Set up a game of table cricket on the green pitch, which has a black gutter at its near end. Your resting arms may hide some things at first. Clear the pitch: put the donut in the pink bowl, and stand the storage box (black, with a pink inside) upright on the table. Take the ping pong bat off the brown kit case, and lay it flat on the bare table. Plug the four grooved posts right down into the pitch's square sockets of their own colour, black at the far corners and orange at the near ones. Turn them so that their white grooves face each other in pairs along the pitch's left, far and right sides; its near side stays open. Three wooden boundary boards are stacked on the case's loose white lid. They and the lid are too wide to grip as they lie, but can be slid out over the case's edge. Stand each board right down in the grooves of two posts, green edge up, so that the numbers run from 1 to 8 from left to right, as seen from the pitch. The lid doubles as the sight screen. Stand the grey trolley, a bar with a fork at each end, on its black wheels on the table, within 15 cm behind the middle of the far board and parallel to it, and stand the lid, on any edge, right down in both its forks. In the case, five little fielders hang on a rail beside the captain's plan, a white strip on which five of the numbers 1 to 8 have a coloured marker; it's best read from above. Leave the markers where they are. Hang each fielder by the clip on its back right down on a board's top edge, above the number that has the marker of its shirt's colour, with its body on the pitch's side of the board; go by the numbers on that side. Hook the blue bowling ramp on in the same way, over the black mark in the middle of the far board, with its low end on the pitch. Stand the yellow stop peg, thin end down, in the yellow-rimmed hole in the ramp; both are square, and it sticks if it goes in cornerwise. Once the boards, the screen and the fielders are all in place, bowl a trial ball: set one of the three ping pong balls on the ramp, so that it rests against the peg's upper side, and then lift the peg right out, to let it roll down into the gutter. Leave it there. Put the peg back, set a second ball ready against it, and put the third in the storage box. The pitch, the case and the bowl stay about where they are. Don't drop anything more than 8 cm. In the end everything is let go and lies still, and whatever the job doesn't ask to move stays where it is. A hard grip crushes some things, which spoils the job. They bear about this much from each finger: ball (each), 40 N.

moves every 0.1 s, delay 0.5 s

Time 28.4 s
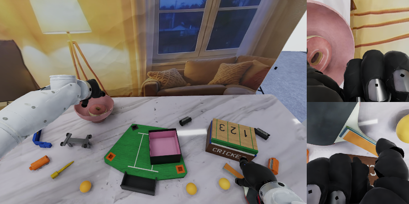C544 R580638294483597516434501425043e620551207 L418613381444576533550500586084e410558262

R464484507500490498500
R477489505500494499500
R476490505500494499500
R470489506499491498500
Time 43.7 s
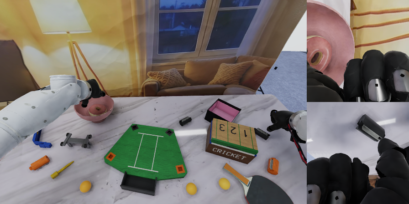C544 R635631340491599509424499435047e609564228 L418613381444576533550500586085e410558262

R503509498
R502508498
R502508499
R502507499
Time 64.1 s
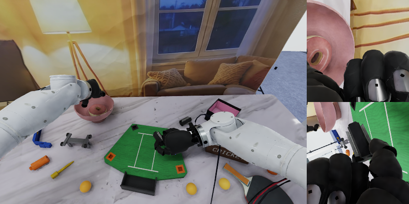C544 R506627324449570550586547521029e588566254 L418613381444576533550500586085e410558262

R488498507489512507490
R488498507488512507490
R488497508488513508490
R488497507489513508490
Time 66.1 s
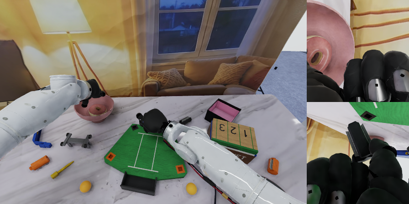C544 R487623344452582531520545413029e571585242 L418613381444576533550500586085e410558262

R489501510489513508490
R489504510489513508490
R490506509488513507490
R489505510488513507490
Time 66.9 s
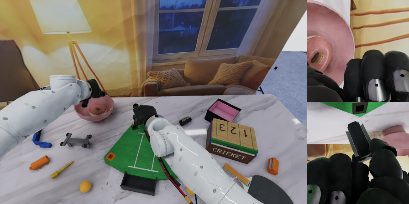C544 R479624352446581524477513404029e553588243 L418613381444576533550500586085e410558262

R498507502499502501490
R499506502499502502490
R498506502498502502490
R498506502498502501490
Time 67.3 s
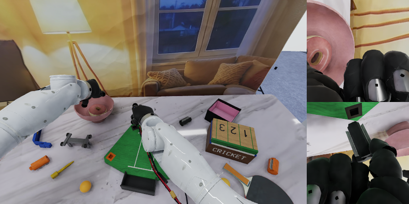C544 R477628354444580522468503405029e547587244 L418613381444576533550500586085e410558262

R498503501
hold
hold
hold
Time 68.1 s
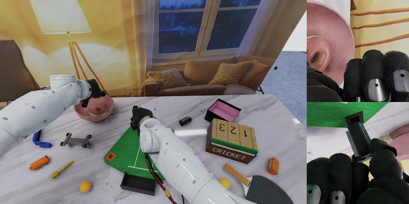C544 R476632355443579522465500407028e543585245 L418613381444576533550500586085e410558262

R496504500496502500490
R494504500496502500490
R497502500
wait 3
R500504500
R500507500
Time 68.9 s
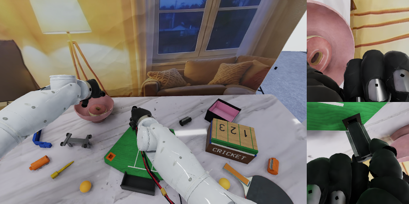C544 R474633355444580520462496408028e541585246 L418613381444576533550500586085e410558262

R500505499
R500505499
R500507499
R500507499
R501508498
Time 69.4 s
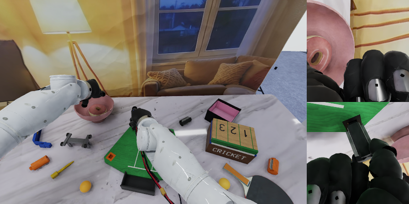C544 R474634355444580520462496408028e540584246 L418613381444576533550500586085e410558262

R500508498
R500507499
R500504499
R501504498
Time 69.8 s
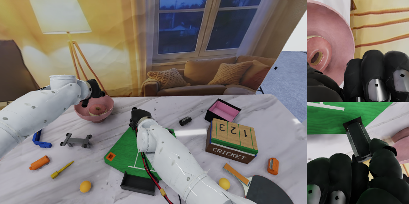C544 R474636355444580520462496408028e540584246 L418613381444576533550500586085e410558262

R501504498
R500504498
R500504498
R501504498
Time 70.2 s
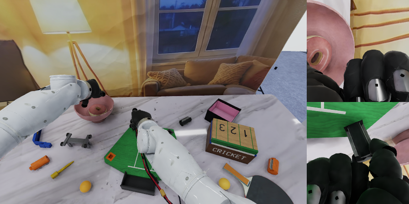C544 R474637356443580520462497408028e539584247 L418613381444576533550500586085e410558262

R501503498
R500503498
R500503498
R500503498
R500503498499499500521
R500503498499499500521
R501503498499500500516
R500497502
R499495503
R499496502
R500497501
hold
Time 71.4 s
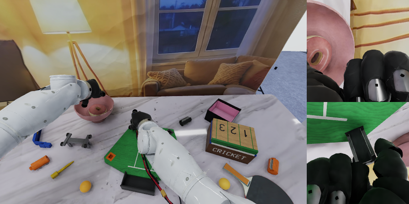C544 R474639354443580518462495407042e539584246 L418613381444576533550500586085e410558262

hold
hold
hold
R505486501500498497505
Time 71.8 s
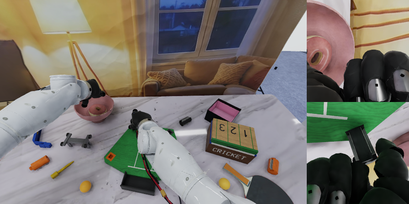C544 R474638355443580519462495407042e540584246 L418613381444576533550500586085e410558262

R509471501500496494505
R516476504503494489500
R521490504504492486500
R525500504502491484500
R525499505502490484500
R524498505503491484500
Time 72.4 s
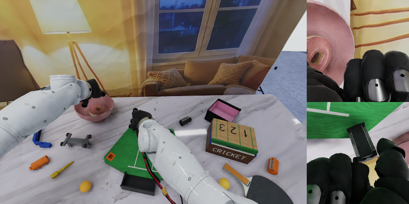C544 R477633355447583517464496407046e543584247 L418613381444576533550500586085e410558262

R525499505503491483500
R524499504502491483500
R525498505503491484500
R524498504503491484500
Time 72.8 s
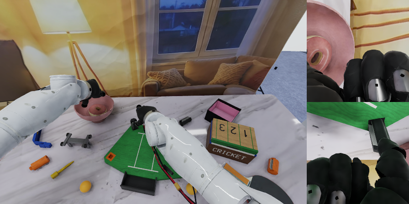C544 R486632356464592514477505403046e552583250 L418613381444576533550500586085e410558262

R525500504502491484500
R524499504502491484500
R525499505502491483500
R524499504502491484500
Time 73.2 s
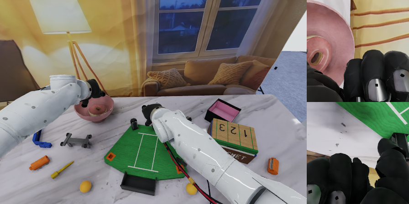C544 R497632357485598514492513401046e559580253 L418613381444576533550500586085e410558262

R525499504502491484500
R526500504502491483500
R525500504503491484500
R524500504502491484500
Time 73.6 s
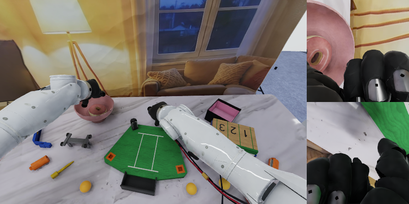C544 R507633358507599515509515401046e565576256 L418613381444576533550500586085e410558262

R525500504502491484500
R525499505502491484500
R526501504502491483500
R524500504502492484500
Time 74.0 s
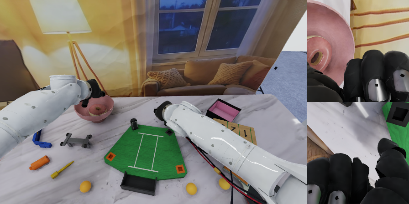C544 R517633360528594521525514404046e570572258 L418613381444576533550500586085e410558262

R521501503502493487500
R516500503501494490500
R511504501500496493500
R508505502501497495500
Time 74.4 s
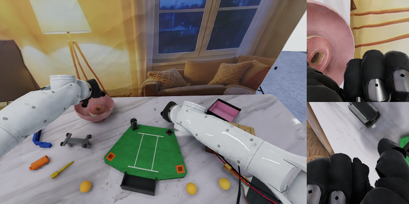C544 R528634361546584528540508409046e574569259 L418613381444576533550500586085e410558262

R507507501501498496500
R506506501500499497500
R505506501500499497500
R503505501501498497500
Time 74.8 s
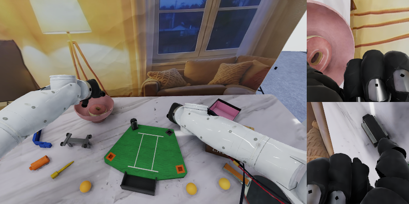C544 R534634362556576533548503413046e576567260 L418613381444576533550500586085e410558262

R502505500500498497500
R502504500
hold
R498499501
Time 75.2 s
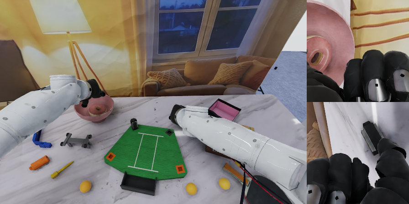C544 R537637362559573535550501414046e576567260 L418613381444576533550500586085e410558262

R497499501
R498499501
hold
hold
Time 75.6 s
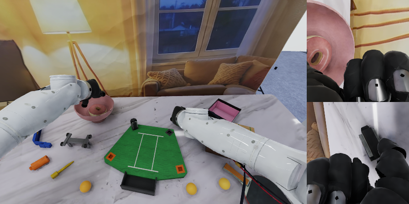C544 R539639362560571536551500414047e576567260 L418613381444576533550500586085e410558262

hold
R499507500
R498512501501499500500
R499514500
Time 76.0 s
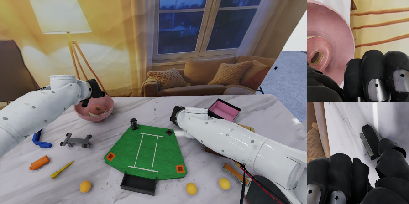C544 R538639362560571536552500414047e575567260 L418613381444576533550500586085e410558262

R500509499
R500507499
R499507500
R499509499
R499509499
R499509499
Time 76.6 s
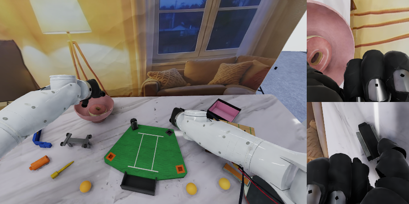C544 R538642363560571537553500415047e573568260 L418613381444576533550500586085e410558262

R500507499
R500504499
R500502500
hold
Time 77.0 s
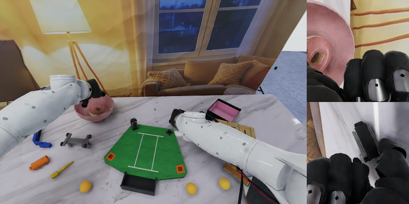C544 R537645363560571537553500415047e572569260 L418613381444576533550500586085e410558262

hold
hold
hold
R500501499500500499460
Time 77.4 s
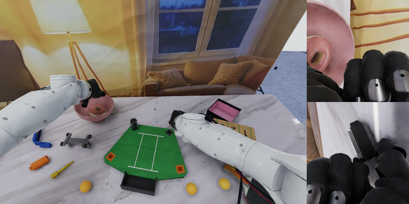C544 R537647363560571537553500415047e570569260 L418613381444576533550500586085e410558262

R500501499500500499460
R500500500500500500475
R500500500500500500475
R500500500500500500475
hold
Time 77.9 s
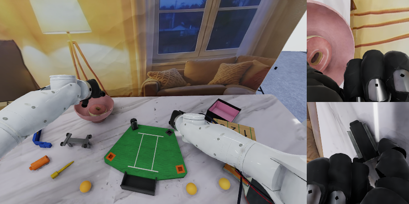C544 R537647363560571537553500415029e570569260 L418613381444576533550500586085e410558262

hold
hold
hold
R500479500500500503490
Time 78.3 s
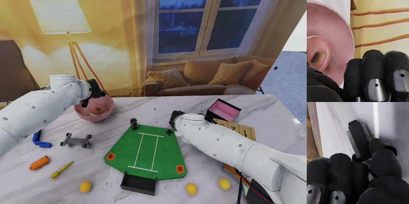C544 R537647363560571537553500415029e572569260 L418613381444576533550500586085e410558262

R499458499500500506490
R499454502502500513490
R497461500502500518490
R500468498501500519490
R499469498501500519490
R499473497501501519490
R499477497501501519490
R499484497501502519490
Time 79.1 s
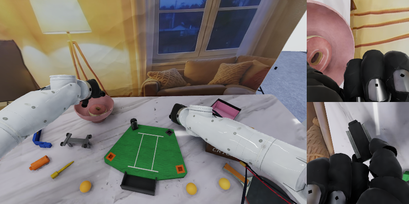C544 R536632362547580537552509415029e581566258 L418613381444576533550500586085e410558262

R500489497502503519490
R499494496502503518490
R500496496501504518490
R499496496501504519490
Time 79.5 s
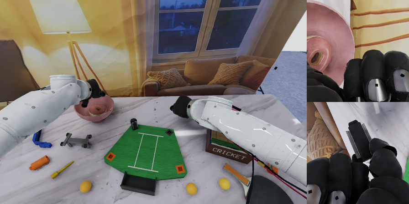C544 R534621361523590538547524415029e590566253 L418613381444576533550500586085e410558262

R499497496502504519490
R500498496502504518490
R501499496502505518490
R500500496502506518490
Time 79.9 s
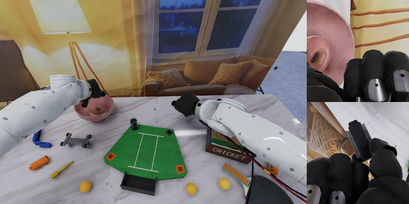C544 R533618360502592540536537414029e593568248 L418613381444576533550500586085e410558262

R498502495501507517490
R496503495501508517490
R496503495502509517490
R496504495502509517490
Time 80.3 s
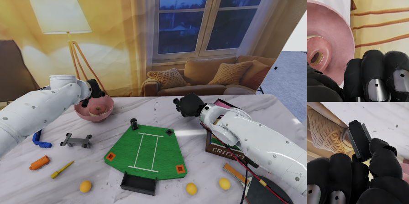C544 R532615358476586544517549414029e593572243 L418613381444576533550500586085e410558262

R496505495501510517490
R497504495501510517490
R496504495501509516490
R497505496501510516490
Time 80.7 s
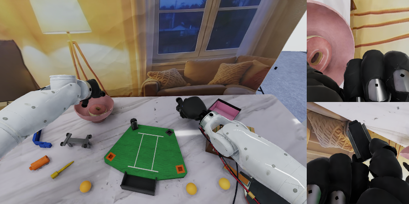C544 R530615357461577551494553415029e590578238 L418613381444576533550500586085e410558262

R496504495501512516490e476518487
R495506495500513514490
R495506495499514514490
R496505495498515513490
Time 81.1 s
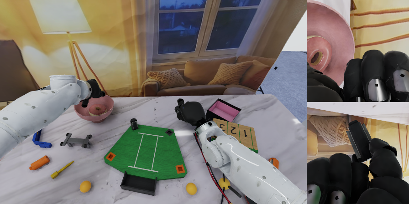C544 R529616355451565559470551419029e584585233 L418613381444576533550500586085e410558262

R495505494498515512490
R494505494499515512490
R494505495498515513490
R495506495497515512490
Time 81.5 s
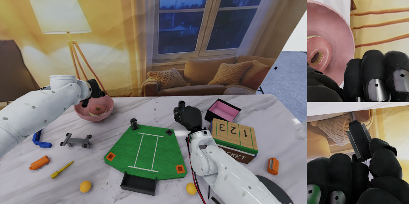C544 R527617353451553569445542428029e574591229 L418613381444576533550500586085e410558262

R495505495496516510490
R494507495494517508490
R493506495493517508490
R494506496493516507490
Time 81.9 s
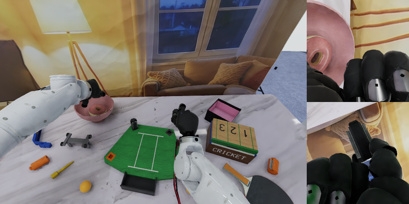C544 R525619351458547578424529442029e562594226 L418613381444576533550500586085e410558262

R494505496493516506490
R494505496491516506490
R493505497490516506490
R494504497490516504490
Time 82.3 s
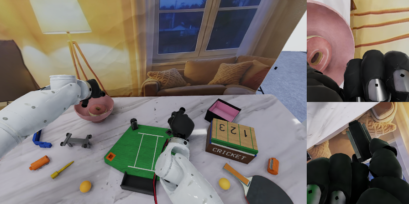C544 R524621349471548582411517458029e550595225 L418613381444576533550500586085e410558262

R494505496488515503490
R495508498491509502490
R497509501496505501490
R500511500497503500490
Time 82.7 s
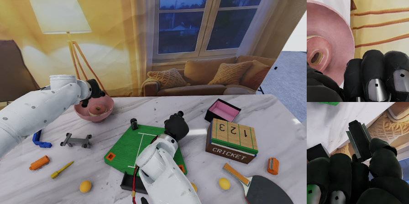C544 R521625347488558581402504482029e533592228 L418613381444576533550500586085e410558262

R499508500497502501490
R500506500498502501490
R499506500499502500490
R499507500498502500490e501495511
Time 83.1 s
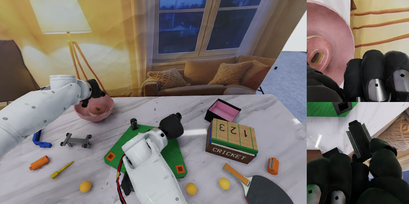C544 R519628345498567574400501497029e523586233 L418613381444576533550500586085e410558262

R499506500498502500490e502495511
R501499503
R500499502
hold
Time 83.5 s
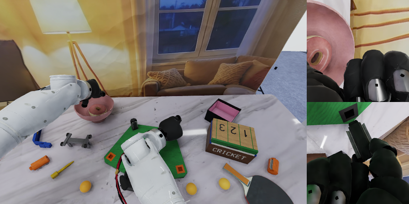C544 R519631345500570572400500499029e522584236 L418613381444576533550500586085e410558262

hold
hold
R499501502
R498504502
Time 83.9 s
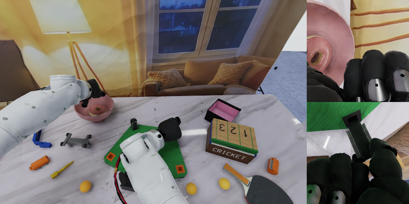C544 R519633345501571570400500501029e522583238 L418613381444576533550500586085e410558262

R498503501
hold
hold
hold
R500503500499500501490
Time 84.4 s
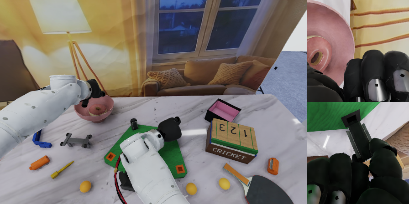C544 R519633345501571571400500501029e522582239 L418613381444576533550500586085e410558262

R500506500
R500505500
R500505500
R500507500
R500507499
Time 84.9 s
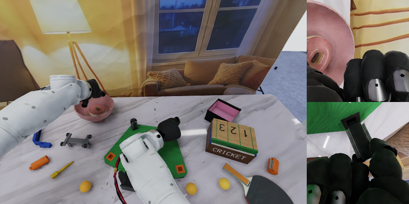C544 R518634345501571570400500501029e521581240 L418613381444576533550500586085e410558262

R499507499
R498508499498500500490
R498506499
R498503499
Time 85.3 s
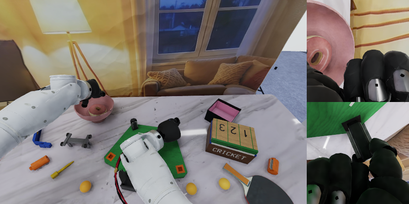C544 R518636346501571571400500501029e521580241 L418613381444576533550500586085e410558262

R499503499
R499503499
R499503498
R499503498
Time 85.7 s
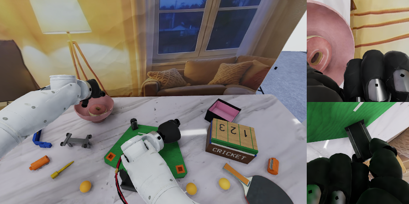C544 R518638346502572570400501501029e521579243 L418613381444576533550500586085e410558262

R499503499
R499503499
R499502499
R500500500
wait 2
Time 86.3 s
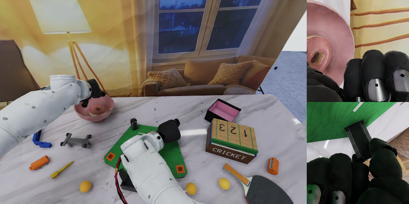C544 R518638346501572570400501501029e521579243 L418613381444576533550500586085e410558262

hold
hold
R500500500501500499521
R500500500501500499521
